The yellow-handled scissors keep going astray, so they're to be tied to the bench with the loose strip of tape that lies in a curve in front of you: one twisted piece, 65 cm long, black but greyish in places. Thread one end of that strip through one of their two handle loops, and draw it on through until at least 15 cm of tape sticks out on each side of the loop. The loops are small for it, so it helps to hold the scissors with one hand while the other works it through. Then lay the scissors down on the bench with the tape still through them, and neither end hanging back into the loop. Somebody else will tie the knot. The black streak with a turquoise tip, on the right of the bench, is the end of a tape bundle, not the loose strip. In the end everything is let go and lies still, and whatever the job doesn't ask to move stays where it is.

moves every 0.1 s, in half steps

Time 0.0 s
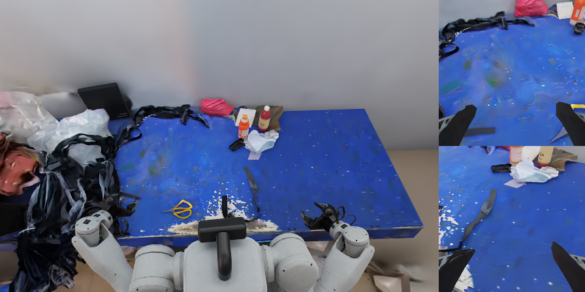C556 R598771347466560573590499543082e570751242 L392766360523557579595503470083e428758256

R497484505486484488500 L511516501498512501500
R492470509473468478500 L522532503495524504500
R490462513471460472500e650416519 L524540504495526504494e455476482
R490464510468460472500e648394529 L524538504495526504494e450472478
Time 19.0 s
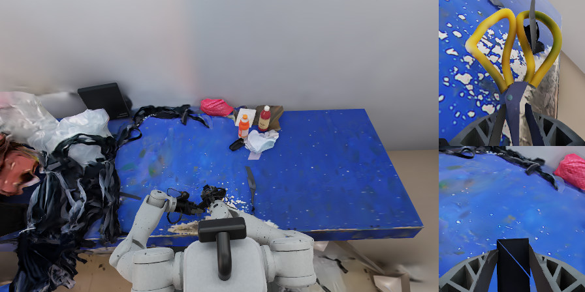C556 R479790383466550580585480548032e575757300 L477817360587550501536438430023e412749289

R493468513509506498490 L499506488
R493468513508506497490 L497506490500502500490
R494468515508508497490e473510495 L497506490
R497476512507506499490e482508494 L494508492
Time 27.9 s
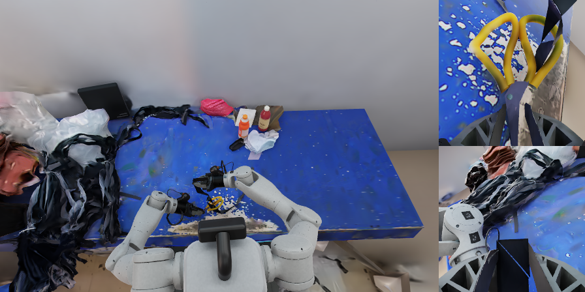C556 R463777383406533511525545586032e580743320 L475819359581559504544445429022e409748285

R474566541491522476490 L480504498510496525490
R482568545492522473490 L483504498511498524490
R489570544491522472490 L483508498513498523490
R503572549489522470490e445514508 L486512501516500520490
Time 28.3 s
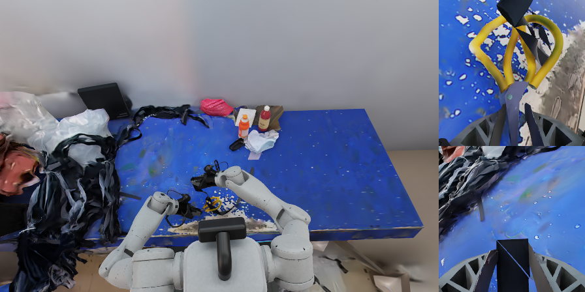C556 R460790392416550522546543578032e572746322 L472820359570570510553458426022e406747280

R508576549488520469490e439512510 L487516500518502519490
R515576552488524469490 L487516503519502518490
R518572549488524469490 L487516500518502516490
R523564543492526473490 L487516500518502516490
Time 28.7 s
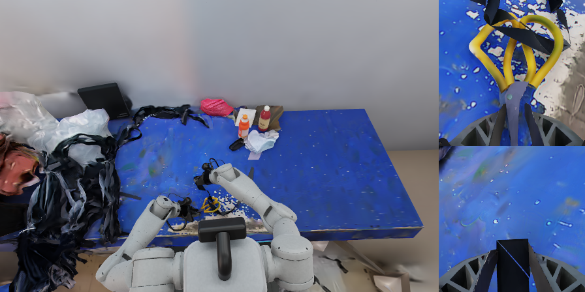C556 R463807403437572530569535563032e557747324 L469824360559578521557478421022e405746276

R527560537497530477490 L490514500518502516490
R529558528500532480490 L492512499517502515490
R529556520499534483490 L493510498516502513490
R531548516499532486490 L493508498513500513490
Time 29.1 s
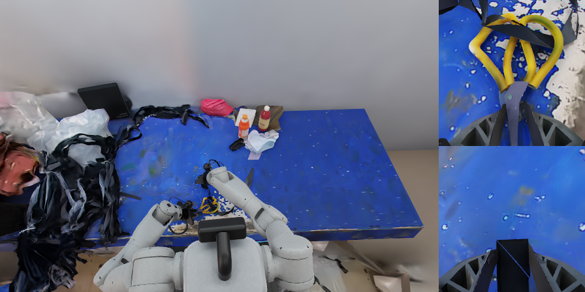C556 R470818410457579543587523544032e549749322 L467827361551580531558495419022e404746272

R530544512500528487490 L495508497511500511490e505504478
R530538509503526490490 L495508497509500508490e506506482
R528534506501522492490 L498510497508500507490
R518522504501512494490 L499506498
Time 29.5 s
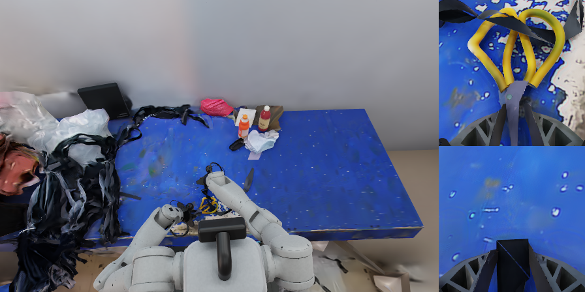C556 R475824412470581550594517529032e544751320 L466828361546581536558503418022e405746269

R506508501 L500502497
R506506498
R505506496
R505506496
R505506496
R503506498
R503506498
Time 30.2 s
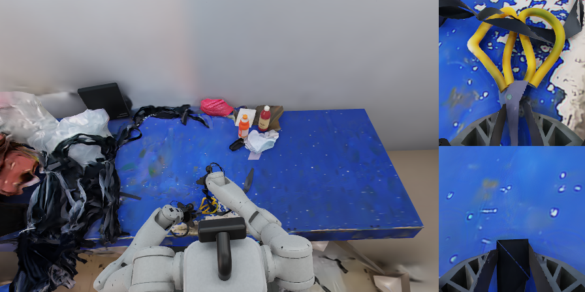C556 R475825412471581551595516528032e543751320 L466828361546581536558504418022e405746269

R503504498
R503504498
hold
hold
